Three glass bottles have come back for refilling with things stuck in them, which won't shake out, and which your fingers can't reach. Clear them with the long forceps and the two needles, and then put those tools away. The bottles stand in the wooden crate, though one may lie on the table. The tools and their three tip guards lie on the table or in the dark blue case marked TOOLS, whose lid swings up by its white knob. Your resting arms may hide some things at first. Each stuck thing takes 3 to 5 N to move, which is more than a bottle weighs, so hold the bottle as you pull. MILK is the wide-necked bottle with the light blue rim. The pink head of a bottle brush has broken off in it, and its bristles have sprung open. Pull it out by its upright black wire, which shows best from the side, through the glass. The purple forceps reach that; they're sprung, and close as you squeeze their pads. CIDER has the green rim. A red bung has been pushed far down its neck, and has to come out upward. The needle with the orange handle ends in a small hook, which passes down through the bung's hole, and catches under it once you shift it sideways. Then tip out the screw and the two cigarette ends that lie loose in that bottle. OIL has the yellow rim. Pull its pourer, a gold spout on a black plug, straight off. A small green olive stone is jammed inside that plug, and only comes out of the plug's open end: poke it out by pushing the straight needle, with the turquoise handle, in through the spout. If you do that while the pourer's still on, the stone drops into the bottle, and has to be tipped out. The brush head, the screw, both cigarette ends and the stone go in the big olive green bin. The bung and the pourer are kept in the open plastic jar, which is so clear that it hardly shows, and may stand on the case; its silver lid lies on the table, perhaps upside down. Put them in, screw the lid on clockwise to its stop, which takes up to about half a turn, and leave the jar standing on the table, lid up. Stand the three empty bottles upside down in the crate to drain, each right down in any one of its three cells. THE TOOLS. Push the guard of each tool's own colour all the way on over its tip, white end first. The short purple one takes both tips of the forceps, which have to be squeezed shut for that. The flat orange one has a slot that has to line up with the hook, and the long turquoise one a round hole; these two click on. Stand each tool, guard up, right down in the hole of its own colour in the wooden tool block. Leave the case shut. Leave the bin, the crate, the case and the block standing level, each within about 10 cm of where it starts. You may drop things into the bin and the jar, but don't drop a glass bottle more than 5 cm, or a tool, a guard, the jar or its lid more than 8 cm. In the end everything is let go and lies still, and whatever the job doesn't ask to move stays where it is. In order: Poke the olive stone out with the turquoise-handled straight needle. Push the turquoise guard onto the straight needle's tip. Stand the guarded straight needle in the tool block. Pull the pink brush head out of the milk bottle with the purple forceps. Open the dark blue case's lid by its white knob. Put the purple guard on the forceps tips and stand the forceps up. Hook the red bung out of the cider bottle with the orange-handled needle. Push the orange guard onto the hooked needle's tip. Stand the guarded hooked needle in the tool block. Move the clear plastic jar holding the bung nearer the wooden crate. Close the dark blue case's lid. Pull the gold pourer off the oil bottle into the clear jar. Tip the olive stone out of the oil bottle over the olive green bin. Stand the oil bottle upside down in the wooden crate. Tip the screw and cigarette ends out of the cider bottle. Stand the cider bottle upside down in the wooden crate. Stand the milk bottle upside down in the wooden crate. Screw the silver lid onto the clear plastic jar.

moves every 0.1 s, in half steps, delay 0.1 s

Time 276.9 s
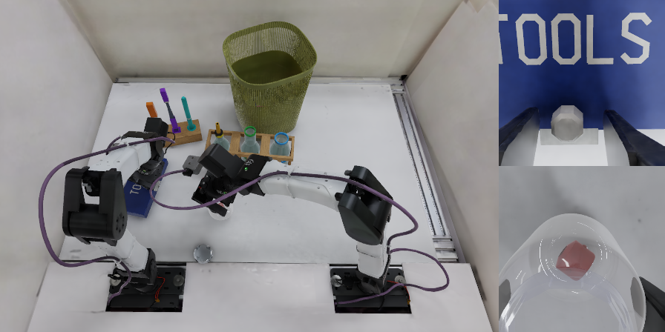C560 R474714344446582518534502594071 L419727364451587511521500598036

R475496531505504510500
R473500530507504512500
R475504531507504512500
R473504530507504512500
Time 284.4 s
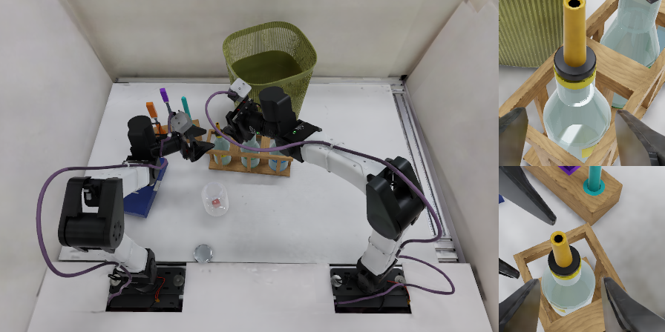C560 R482681387419532549552500585037 L470697387587510548548501412050

hold
L497504501
L497504501
L497504501
L497504501
L497504501
L497504501
L497504501
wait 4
R494504498500498500500 L502508501
R485506497 L506510502
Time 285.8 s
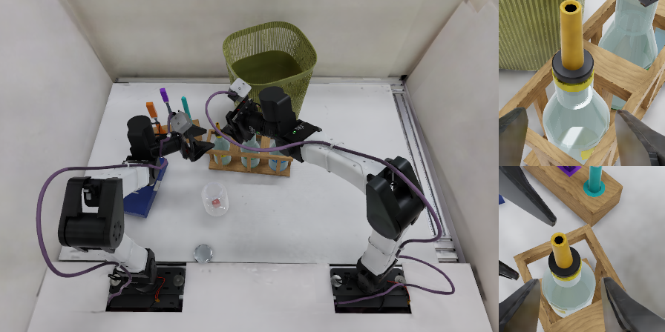C560 R482681387419532549552500585036 L470696387587510548548501412050

R479512499 L511516502
R476514504 L517520504
R472510506 L522524507
R468506508504498505500 L528524509
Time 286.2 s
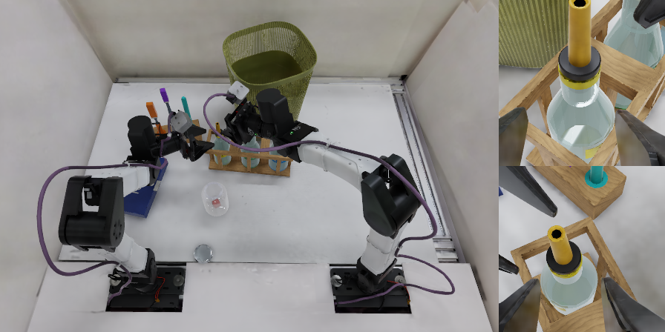C560 R480687387420536548552502586036 L470699388586511549550500413050

R475494510506498506500 L527516506
R474484511507500507500 L528508509
R472474513509500508500 L527502510
R470468514509500508500 L528500511
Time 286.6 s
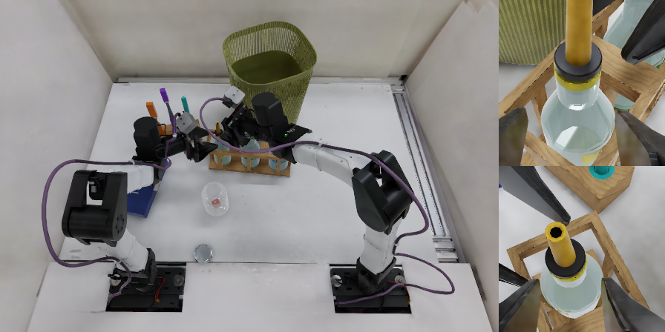C560 R479691388420536547551502586036 L472701389586512549550499413050

R470470514510500507500 L530496512
R471472512508500505500 L526492515
R474474511508500505500 L525490516506500499500
R474474511508500505500 L525492514
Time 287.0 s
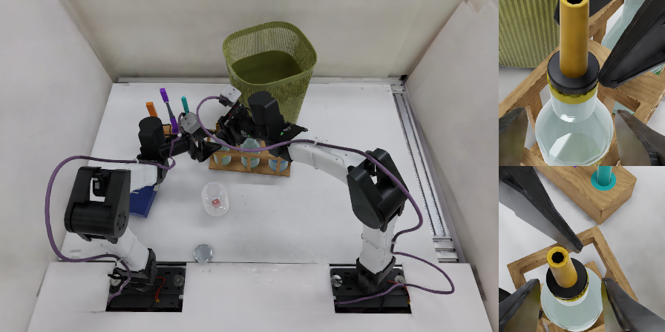C560 R475691390419535547551502586036 L475702390586513549550498413050

R480474509508500505500 L521492511
R484474506508500505500 L518492509506502499500
R487472506508502505500 L515492507506502499500
R488470504508502505500 L513492506506502499500
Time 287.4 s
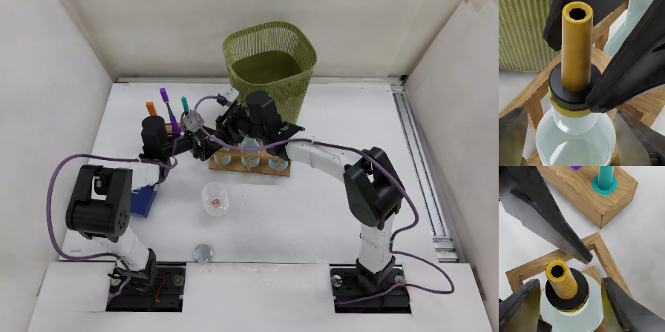C560 R475691390419535547551502586036 L476702391586513550551498414050

R488470504508500505500 L514492504506504499500
R486472503507500504500 L514492504506504499500
R488472504507500504500 L512492503506504499500
R491478503505500503500 L509494501
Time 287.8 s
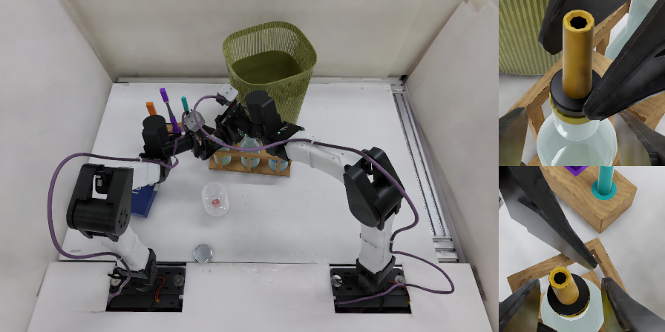C560 R474688391418533547551501586036 L477702391586512549550499413050

R496492502 L504496501
hold
R503504499
R503504499
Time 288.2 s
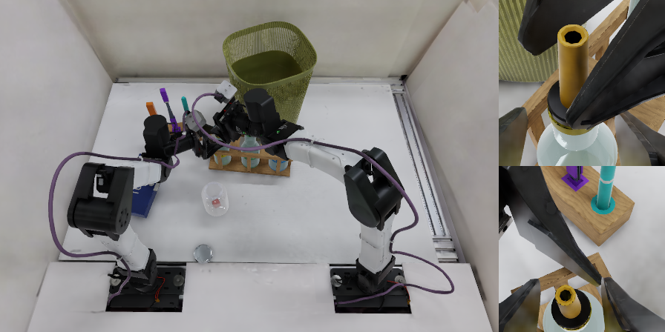C560 R473687391418531548551500586036 L477701392586511549550500413050

R503504499
R503504499
R503506499
R503504499
R503504499
R503504499
R503504499
R503504499
R503504499
R503504499
R503504499
R503504499
R502504501
R503504499500500500463 L501500498500500500460
R503504499500500500463 L500500500500500500460
R503504499500500500476 L500500500500500500470
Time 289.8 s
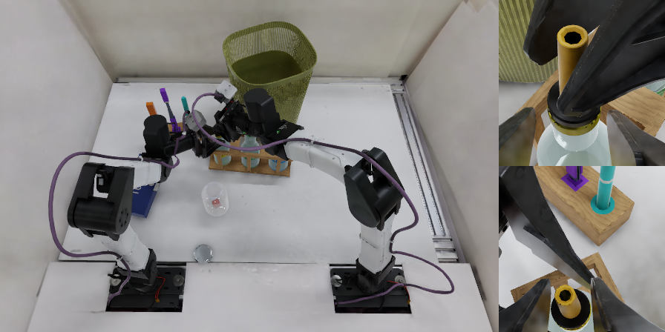C560 R473687391418531548551501586011 L478701392587511549549500413026

R501504498500500500490 L497500501500498500484
R501504498500500500490 L497500501500498500484
R501504498500500500490 L497500501500498500484
R501504498
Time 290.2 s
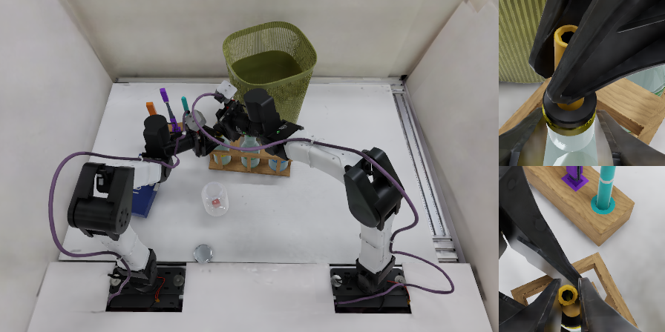C560 R473687391418531548551500586011 L478701392587511549549500413026

R501504498
R501504498
R501504498
R501504498
R501504498
R503504499
R503504499
R501502498 L498508499499500502490
R501500498 L498514496496500502490
R501494498 L499518494493500503490
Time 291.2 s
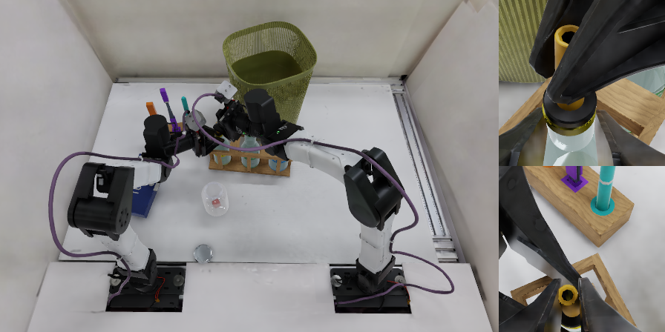C560 R473687391418531548551500586011 L477701392586511549549499413026

R503488499 L497524493491500503490
R501478498 L497524493491500503490
R501468498 L497524493491500503490
R501458498 L497524493491500503490
R503446499 L497524493489498502490
R503434499 L496524495489498502490
R500422500 L496524495489498502490
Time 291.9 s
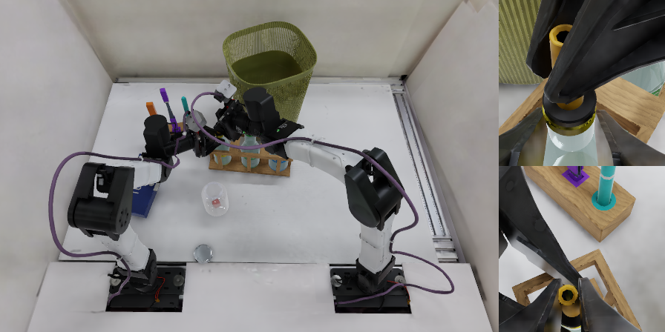C560 R473687391419535547551501586011 L478701391587511547548501412026

R497412501506500506490 L494524498489496502490
R496402502507500507490 L494524498489496502490
R495396504511500509490 L494522498489496502490
R493394503511500512490 L494522498489496502490
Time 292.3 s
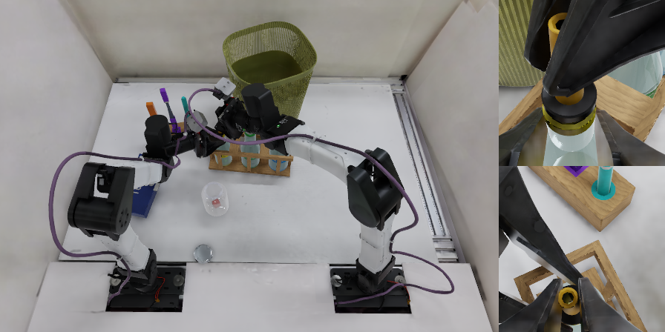C560 R474684391420538547552502586011 L479701391588511547547500412026

R494402501511498512490 L494522498489496502490
R494410501510498511490 L495522497489496502490
R498422499509498508490 L495522497489496502490
R499430497507498507490 L494516498492496502490
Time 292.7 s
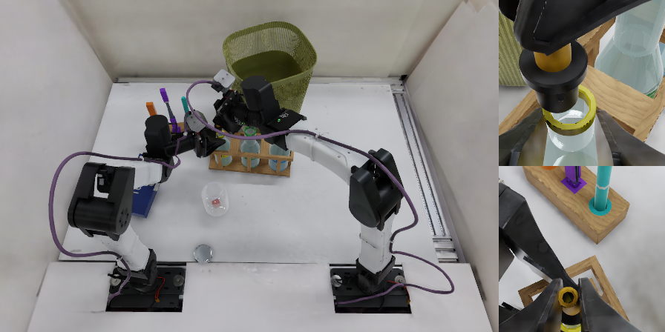C560 R473678391420536548552501586011 L479701391588511547547500412026

R501438496507498507490 L496510499494496501490
R501440496507498507490 L496504502497498501490
R499436497507498507490 L496500502500498500490
R499436497509498508490 L496500502
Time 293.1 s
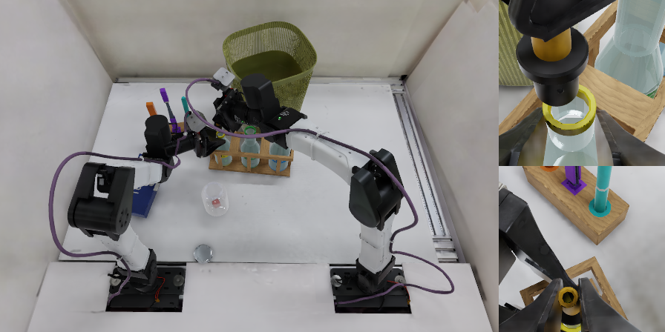C560 R473678391420537548552502586011 L479701391588511547547500412026

R498436499509498508490 L496500502
R499442497509498508490 L496500502
R499442497509498508490 L496500502
R499444497507498507490 L496500502
